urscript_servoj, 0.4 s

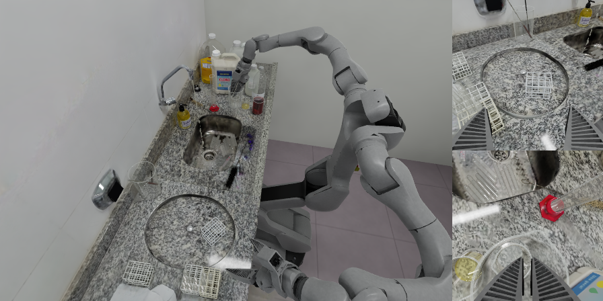R joints 45 -67 -154 -69 36 -3 56, 571 -545 235, 29 8 -95, 91 -33 25, 11. L joints 149 47 -80 -122 -45 42 -59, 360 467 319, 67 -38 -64, -50 -87 0, 118. Camera 360 724 1153, 13 -64 -75, -98 -20 0
servoj([0.7824, -1.1608, -2.6876, -1.2011, 0.6280, -0.0582, 0.9722]) # right
rq_move(231) # right
servoj([2.6032, 0.8154, -1.3912, -2.1254, -0.7818, 0.7378, -1.0311]) # left
rq_move(4) # left

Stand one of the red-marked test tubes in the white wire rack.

servoj([1.0170, -1.2456, -2.7403, -1.3061, 0.5676, -0.1114, 1.0759]) # right
rq_move(233) # right
rq_move(0) # left
